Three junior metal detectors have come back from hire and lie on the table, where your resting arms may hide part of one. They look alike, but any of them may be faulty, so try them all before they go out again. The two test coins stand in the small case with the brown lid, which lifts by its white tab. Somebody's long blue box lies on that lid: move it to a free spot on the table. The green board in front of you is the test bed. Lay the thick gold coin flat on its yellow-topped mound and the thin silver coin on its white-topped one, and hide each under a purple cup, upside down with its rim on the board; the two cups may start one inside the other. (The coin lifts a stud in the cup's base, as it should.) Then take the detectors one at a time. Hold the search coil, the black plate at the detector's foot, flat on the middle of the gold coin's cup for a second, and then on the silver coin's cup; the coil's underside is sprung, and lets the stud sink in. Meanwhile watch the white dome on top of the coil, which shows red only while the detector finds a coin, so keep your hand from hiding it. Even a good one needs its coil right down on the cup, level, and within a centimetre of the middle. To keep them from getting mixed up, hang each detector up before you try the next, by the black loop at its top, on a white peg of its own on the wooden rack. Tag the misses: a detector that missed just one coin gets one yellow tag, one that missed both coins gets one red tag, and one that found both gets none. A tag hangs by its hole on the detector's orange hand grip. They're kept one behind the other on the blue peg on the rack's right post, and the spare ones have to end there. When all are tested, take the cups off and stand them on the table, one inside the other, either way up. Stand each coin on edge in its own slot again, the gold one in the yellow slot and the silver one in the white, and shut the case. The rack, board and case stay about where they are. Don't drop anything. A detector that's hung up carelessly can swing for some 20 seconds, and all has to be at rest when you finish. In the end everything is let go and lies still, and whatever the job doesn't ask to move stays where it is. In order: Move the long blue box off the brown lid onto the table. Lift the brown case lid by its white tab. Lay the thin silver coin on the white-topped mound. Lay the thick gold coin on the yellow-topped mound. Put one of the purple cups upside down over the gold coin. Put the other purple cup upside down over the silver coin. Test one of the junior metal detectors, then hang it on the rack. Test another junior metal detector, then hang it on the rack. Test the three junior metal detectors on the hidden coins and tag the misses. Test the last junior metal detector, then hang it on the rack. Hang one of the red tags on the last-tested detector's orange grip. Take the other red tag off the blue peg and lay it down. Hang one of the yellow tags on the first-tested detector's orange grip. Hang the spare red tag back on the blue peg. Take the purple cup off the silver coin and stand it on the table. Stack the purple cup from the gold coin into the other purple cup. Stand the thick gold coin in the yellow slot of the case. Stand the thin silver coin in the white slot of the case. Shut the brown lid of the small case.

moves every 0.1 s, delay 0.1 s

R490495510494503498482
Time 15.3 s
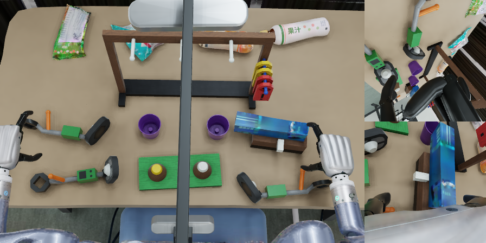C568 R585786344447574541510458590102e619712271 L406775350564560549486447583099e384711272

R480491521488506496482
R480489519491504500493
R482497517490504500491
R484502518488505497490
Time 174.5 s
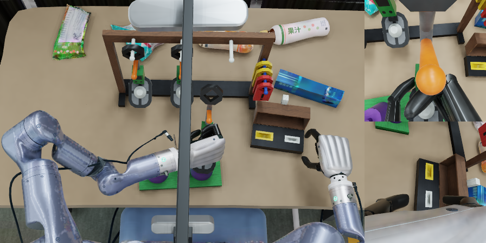C568 R585787344447574541510458590049e595736227 L519780355506579561599501489030e430710327

L518479534516498497490
L514485524512499498490
L514488524512499498490
L515492525512499497490
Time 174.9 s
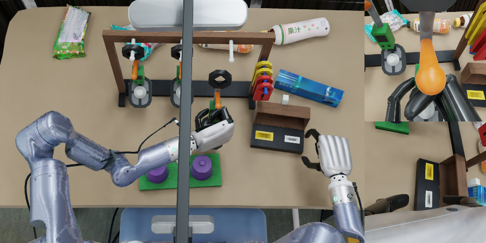C568 R585787344447574541510458590049e595736227 L524775366505566575600502492030e436713328

L514492525512498497490
L509492514508499498490
L508493511506500498490
L508494512507500498490
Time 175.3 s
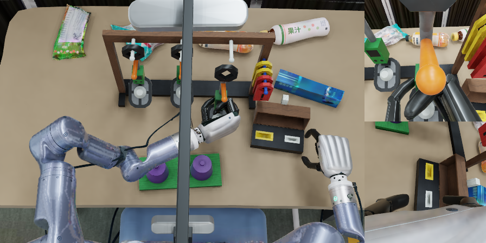C568 R585787344447574541510458590049e595736227 L528775374505556582600502493030e441718327

L508495512507499498490
L507496509506499498490
L506495508505500498490
L505494508504500498490
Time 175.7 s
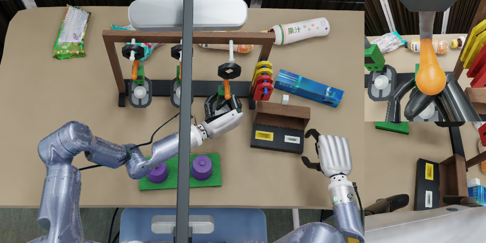C568 R585787344447574541510458590049e595736227 L530776378504550586600502494030e444722326

L505494508504500498490
L505495507504500498490
L505495506505500498490
L503494503503500499490
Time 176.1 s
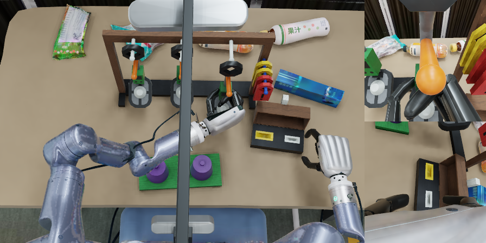C568 R585787344447574541510458590049e595736227 L531776381504547588600501495030e446724326

L502494501
L501494501
L501493502
L501493502
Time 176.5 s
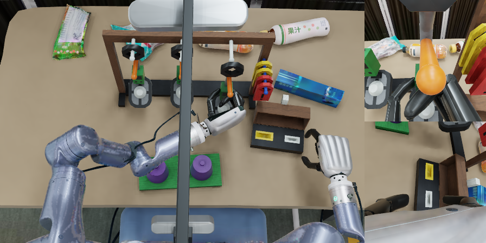C568 R585787344447574541510458590049e595736227 L532776381504546589600501495030e447724325

L501493502
L501495502
L501496501
L500498501
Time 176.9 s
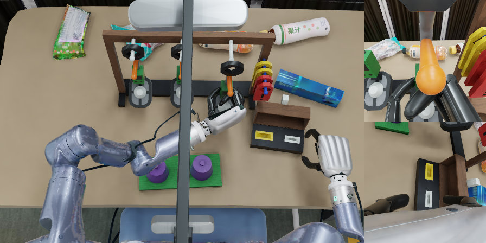C568 R585787344447574541510458590049e595736227 L532775381504545589600501495030e447724325

hold
hold
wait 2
L501500511
L501500521500501499490
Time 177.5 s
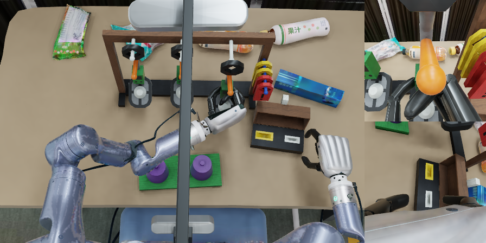C568 R585787344447574541510458590049e595736227 L532774382505545589600500495030e447724325

L501500516
L501502511
L502504511
L501502514
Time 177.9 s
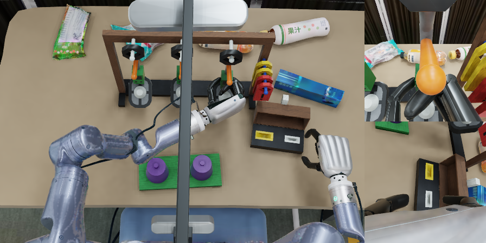C568 R585787344447574541510458590049e595736227 L532774389506545589600499494030e449724325

L502502511
L501502506
L501506501
L501508499
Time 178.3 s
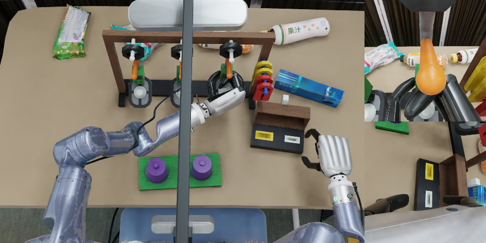C568 R585787344447574541510458590049e595736227 L532774393506545589600499494030e451725325

L501508499
L500508500
L500508500
L500508499
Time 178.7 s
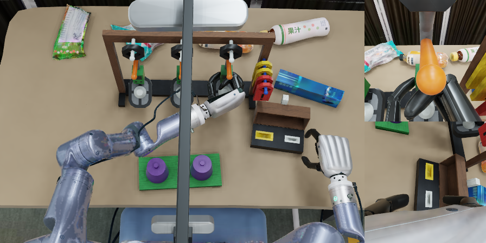C568 R585787344447574541510458590049e595736227 L532777393506545589600499494030e452727324

L500505499
L500503499
L500503499
L500502499
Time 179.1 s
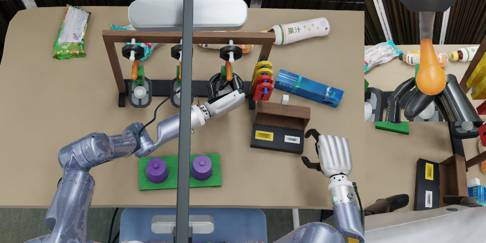C568 R585787344447574541510458590049e595736227 L532778393506544589600499494030e453729323

L500502499
L500502499
L499502500
L499502500
L500502500
L500502500499501501530
L500502500499501501530
L500501500500500501519
L501497500501500499505
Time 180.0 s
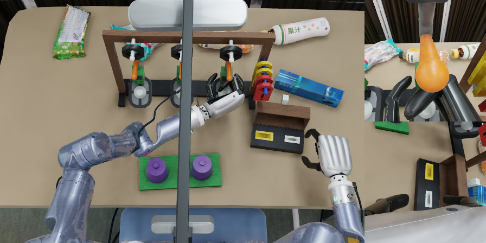C568 R585787344447574541510458590049e595736227 L532779393506546589600500493048e453728323

L500497501
hold
hold
hold
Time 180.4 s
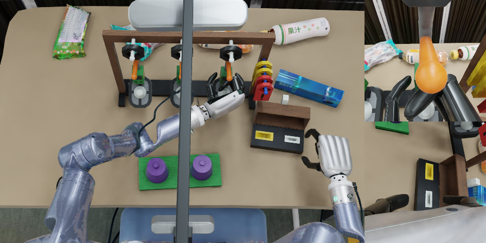C568 R585787344447574541510458590049e595736227 L532778393506545589600500493049e452728323

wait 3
L499494487
L499487473
L499490477
L501493476497502497500
L503494470498503495500
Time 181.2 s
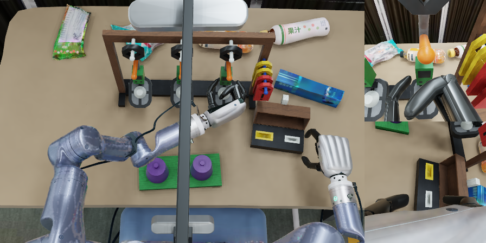C568 R585787344447574541510458590050e595736227 L532775385507545589600499492049e448725325

L506493464498504494500
L503496478499503496500
L508496480499502498505
L513496474498502498505
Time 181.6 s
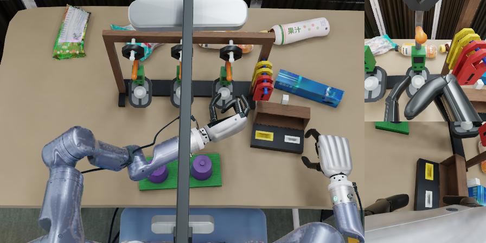C568 R585787344447574541510458590050e595736227 L534772374514545588599493488049e445725325

L514497475497502498500
L521498488496499503505
L528498498495497507500
L527498497495498506500
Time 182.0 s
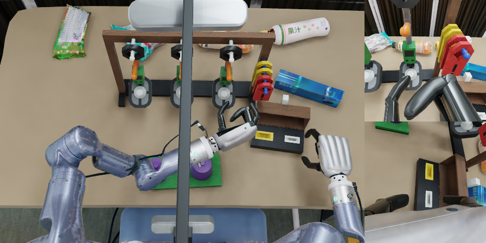C568 R585787344447574541510458590050e595736227 L541770368512548587599495489052e447725325

L521500500496498506500
L519501502496498506500
L517500502497498505500
L513500502498498504500
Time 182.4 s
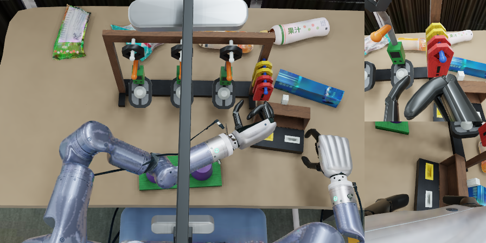C568 R585787344447574541510458590050e595736227 L549770368505553584600503492052e454721326

L510501501498498503500
L509502500498499503500
L508502500498499503500
L508501501499499503500
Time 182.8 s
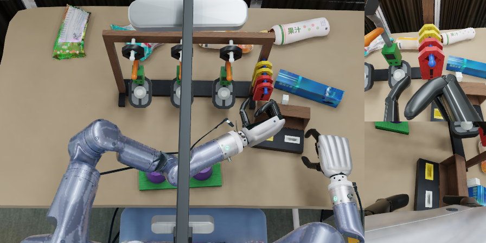C568 R585787344447574541510458590050e595736227 L553770369500555583600507495052e459718326

L508500501499499502500
L507501500499500502500
L504501499e507494500
L502501499e505495500
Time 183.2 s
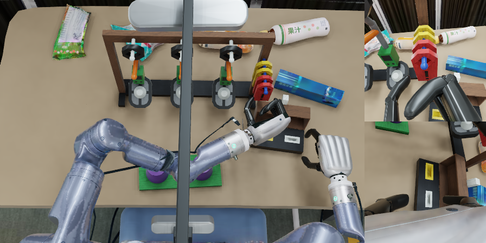C568 R585787344447574541510458590050e595736227 L555769370498556583599509496052e462717326

hold
hold
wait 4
L500504505
L500507509
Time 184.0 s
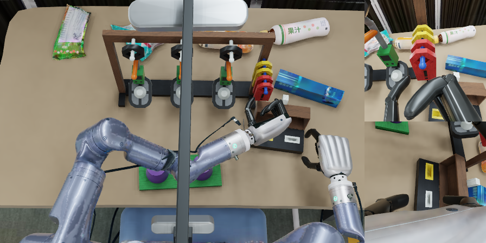C568 R585787344447574541510458590050e595736227 L556770370498556583599510496052e463716326

L499508509
L500505504
L500504503
L501505503
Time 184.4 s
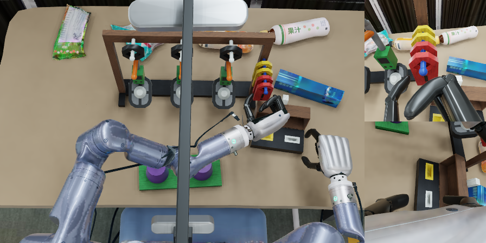C568 R585787344447574541510458590050e595736227 L555771374498556583599510496052e463717326

L500506505
L500506505
L500505505
L500504502
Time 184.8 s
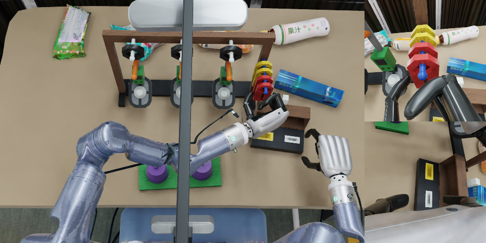C568 R585787344447574541510458590050e595736227 L555773376498556583599510496052e463718325

L500503500500500500470
L500502499499500500470
L500501499500500500486e503497500
L500501499500500500488
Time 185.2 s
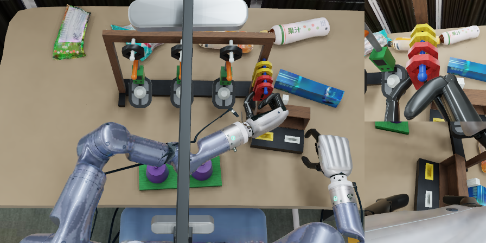C568 R585787344447574541510458590050e595736227 L555774376498556583599510496041e463719325

L500501499500500501488
L500501499499500501488
hold
hold
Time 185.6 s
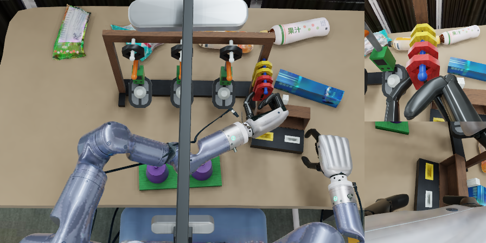C568 R585787344447574541510458590050e595736227 L555774376497556582599510496041e464718325

hold
hold
L500496497
L500491494500501500490
L500491486
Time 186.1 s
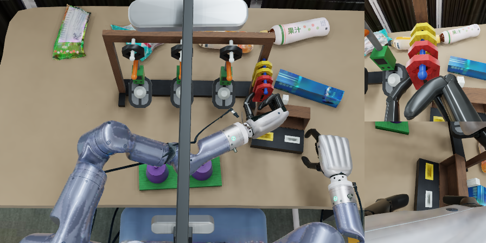C568 R585787344447574541510458590050e595736227 L555773375498557582599511496041e464717325

L499494480
L500498474
L499499475
L486495488503499499490
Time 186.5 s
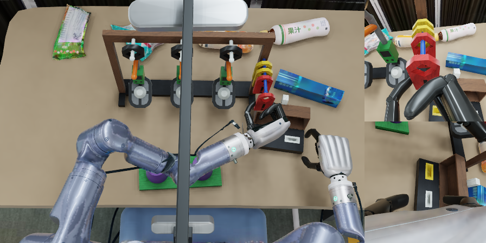C568 R585787344447574541510458590050e595736227 L555771367498556582599510495041e463716326

L472490502506499499490
L473490510506499500490
L475489511503499500490
L475489511
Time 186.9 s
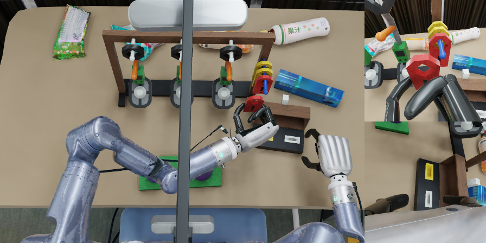C568 R585787344447574541510458590050e595736227 L547769366498552585599510496041e458715327

L474489513
L485494508e492489503
L489495506499499500490e495488502
L489494507498499500490
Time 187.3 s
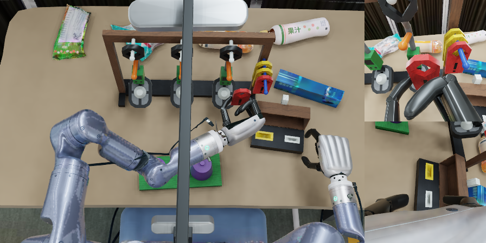C568 R585787344447574541510458590050e595736227 L539766369498553585599510497041e451711329

L487494509
L489495507498499501490
L492497504
L493496505
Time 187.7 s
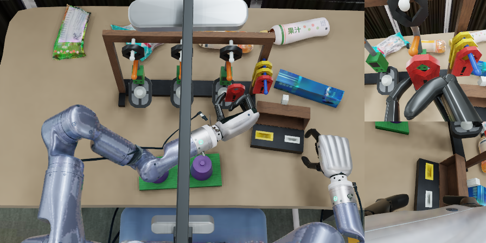C568 R585787344447574541510458590050e595736227 L535765372497555583599510497041e448707330

L493497504499500500490
L493496504
L493496504499499500490
L496498503
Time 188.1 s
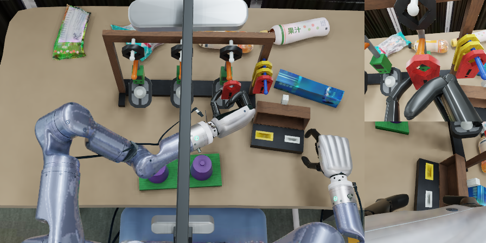C568 R585787344447574541510458590050e595736227 L533764373497557582599510497041e446705330

L498499502
L499499502
L499498502
L499498501
L500498501
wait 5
L499501506500501500490
L499502511500502500490
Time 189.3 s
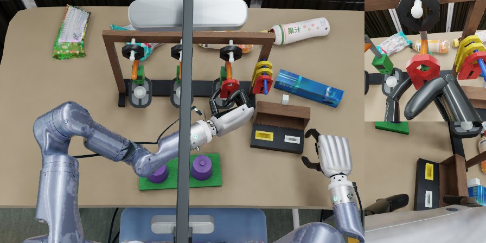C568 R585787344447574541510458590050e595736227 L532763374496557582600510498041e445705330

L498505516
L499506517
L500505511
L501504507
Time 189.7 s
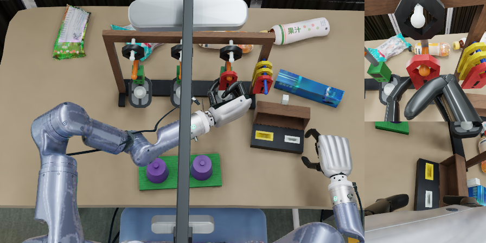C568 R585787344447574541510458590050e595736227 L531764380497557582599510497041e444705330

L501505507
L500505508
L501505506
L501504503
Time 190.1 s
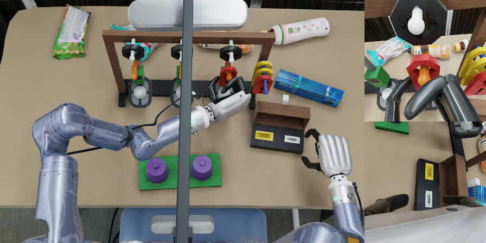C568 R585787344447574541510458590050e595736227 L532765384497557582599510497041e444706330

L501505501
L501508501
L500510501
L500508500
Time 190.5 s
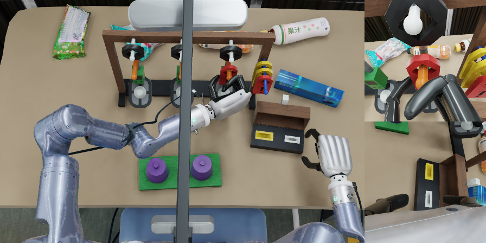C568 R585787344447574541510458590050e595736227 L532767385498557582600509497041e445707330

L500505499499501500521
L500504498499501500521
L499503498500500501512
L499503498500500501505
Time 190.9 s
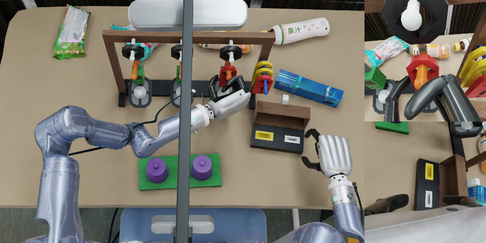C568 R585787344447574541510458590050e595736227 L532768386498557582600509496051e445708330

L500503498
L500502499
hold
hold
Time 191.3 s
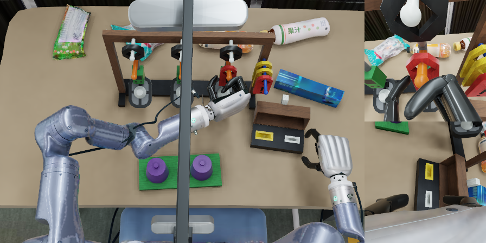C568 R585787344447574541510458590050e595736227 L532768385498557582599509496052e444708330

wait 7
R496498504504497494500 L498493488499500499500
R492497508508494487500 L496485476499499498500
R489496510510493485500 L483487480496496492500
R489496510509493486500 L470495488494493487500
R492497506505495491500e507500508 L475499496496495491500
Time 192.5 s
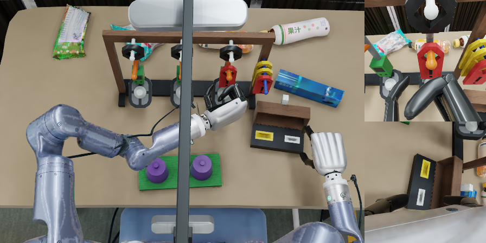C568 R582786347457578545495448585050e594739229 L527765378499560580600503499052e440708329

R492497506506495491500e509499509 L476501495496495491500
R491497507507495490500 L470500494495494488500
R492498506506496492500 L474502495495495491500
R492498506506495491500 L474501495496495491500
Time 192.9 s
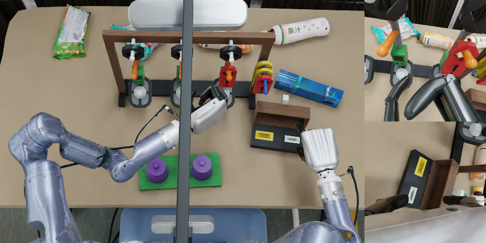C568 R579785350466580550481442580050e596740232 L517766375502566575599489506052e430713326

R492498507507494488500e509500513 L468500494495493488500
R492497506506495491500e511498512 L473502496496494490500
R492497506505495492500 L474501495496495490500
R492497507507495488500 L469501493495494488500
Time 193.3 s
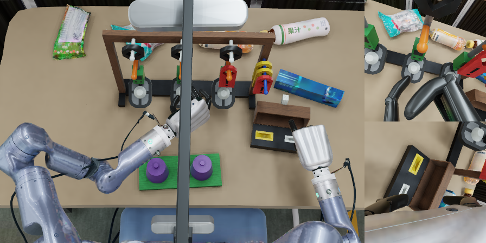C568 R577784352474580555468440573050e598741236 L506767373507570571596476515052e422717322

R493497506506496490500 L473502495496495491500
R493497506506495490500e509499513 L473501495496495491500
R493496508508494488500e512498517 L468501494495494488500
R492498506505495492500 L473501496496494491500
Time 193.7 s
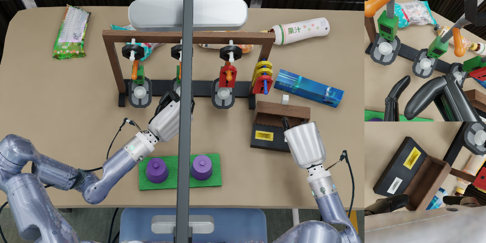C568 R574783355484578561453440564050e600742240 L495768370513574566590463524052e414721317

R493498506505496491505 L473500496496494491500
R492497507507494487505 L468501493495494488500
R493497506506495491500e509498515 L472501495496494491500
R493497506507495491500e510496517 L473501495496494491500
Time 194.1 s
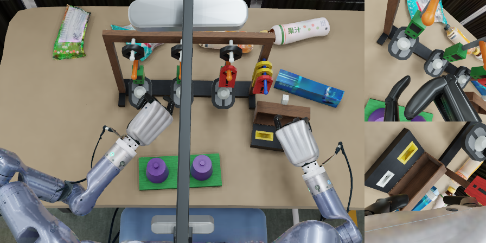C568 R571782358491574566440443555051e602742245 L483769367518576562581453534052e408723311

R492498507507494488500 L469501494495494488500
R493498506505496491500 L472501496496495491500
R493497506506496490500 L472501496497495491500
R493496507508495488500e508496518 L468501493495494489500
